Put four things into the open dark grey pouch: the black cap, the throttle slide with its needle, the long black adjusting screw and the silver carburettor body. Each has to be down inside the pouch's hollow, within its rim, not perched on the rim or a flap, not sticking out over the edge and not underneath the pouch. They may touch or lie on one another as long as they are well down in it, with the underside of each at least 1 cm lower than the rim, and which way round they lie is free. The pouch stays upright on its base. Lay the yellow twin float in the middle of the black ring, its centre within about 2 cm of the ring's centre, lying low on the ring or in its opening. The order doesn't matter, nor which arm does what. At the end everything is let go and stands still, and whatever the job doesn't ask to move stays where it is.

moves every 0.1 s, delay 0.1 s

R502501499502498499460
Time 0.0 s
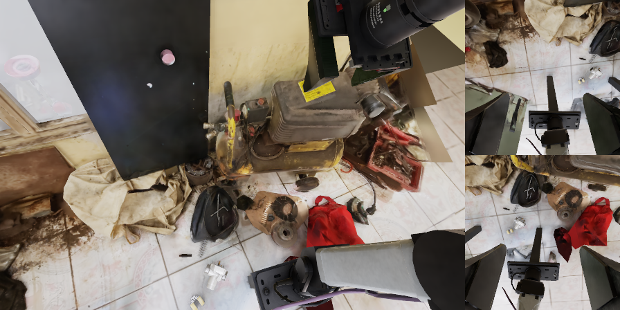C560 R555561324489589545597500525087 L421561288486588546596500529087

R504501497504497499460
R508517499502494497474
R512529501501491495500
R516550505497489494500
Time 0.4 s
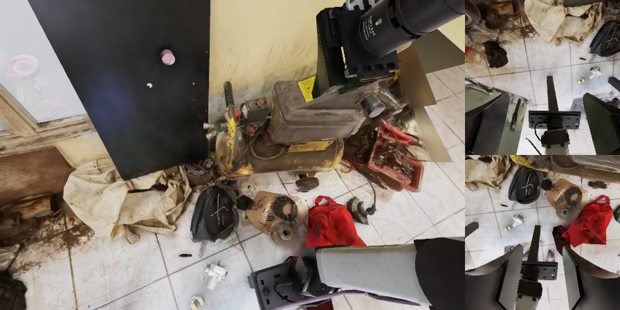C560 R556566323489590541596499527046 L421561288486588546596500529087

R518565510495487494500
R519578512493485495500
R519584513492484497500
R518584513494483498500
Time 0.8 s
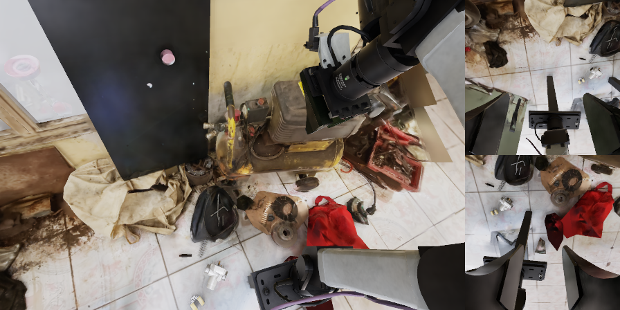C560 R563591322492596527593497537045 L421561288486588546596500529087

R517583512496483499500
R515579510499483500500
R515578511501484501500
R514580510503484502500
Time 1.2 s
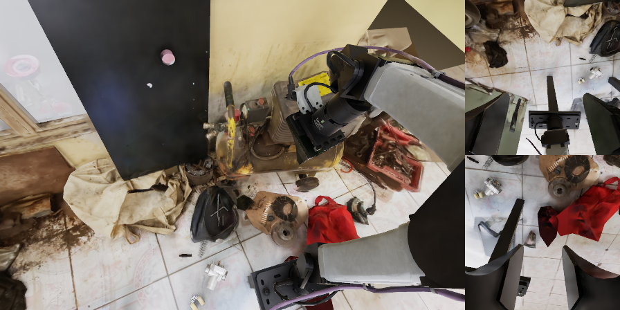C560 R569620321492599514587501548045 L421561288486588546596500529087

R514581509503484502500
R514580510505483502500
R513580512506482501500
R512580512507482501500
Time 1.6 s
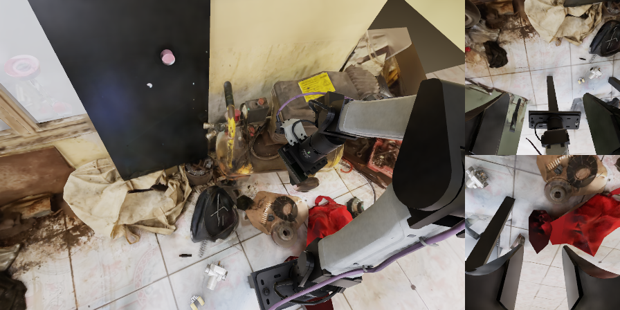C560 R574648319489599508581504559045 L421561288486588546596500529087

R512580512507482501500
R511580512508482501500
R511580511508482501500
R509580510508481501500
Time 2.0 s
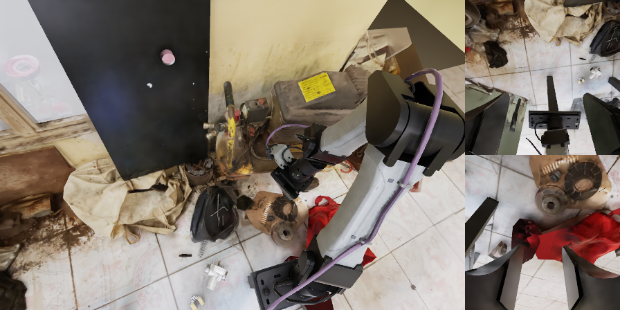C560 R577675317488599506571504570045 L421561288486588546596500529087

R509580511508481501500
R509577515509482500500
R508574516510482500500
R506567511508484501500
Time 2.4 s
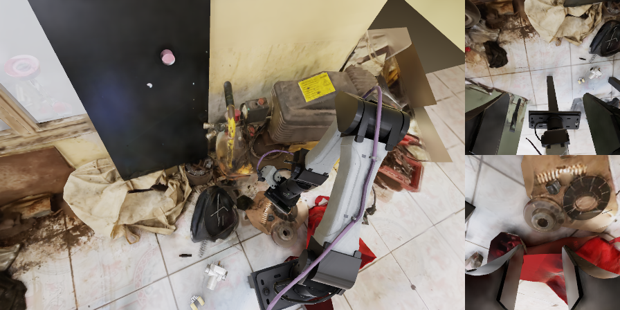C560 R580702315488599506559503581045 L421561288486588546596500529087

R504563506506485501500
R503554503504488501500
R501548501503489502500
R499538498501492502500
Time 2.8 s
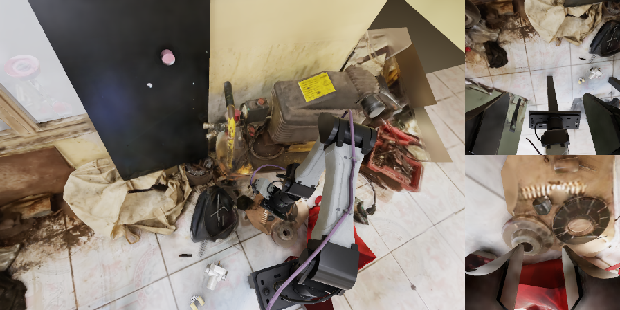C560 R582723317488599509548497588045 L421561288486588546596500529087

R498532496500494503500
R496524492498496503500
R495519489497498504500
R494512488497498504500
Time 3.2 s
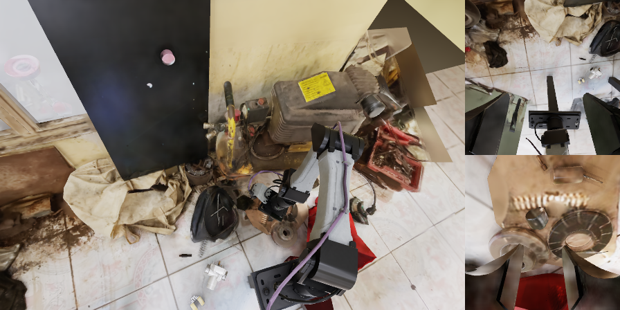C560 R583732317489599511544495590045 L421561288486588546596500529087

R494508489497499504500
R494505491497499504500
R494504492497499504500
R494504491497499504500
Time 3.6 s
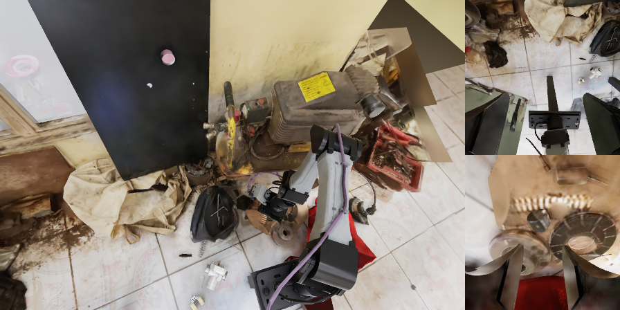C560 R583734317489599510544496590045 L421561288486588546596500529087

R494504490497499504500
R494504490497499503500
R495503490497499503500
R496502493497499502500
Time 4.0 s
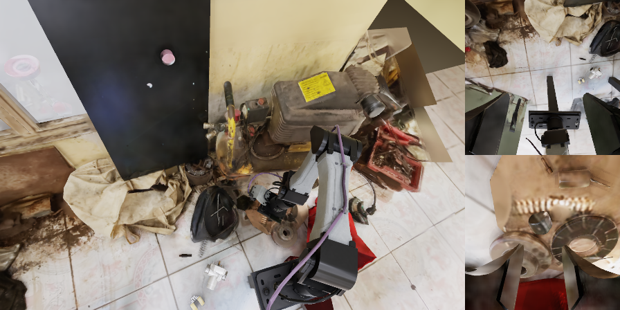C560 R582734316487599510543497590045 L421561288486588546596500529087

R498500496
R499500498
R499500498
hold
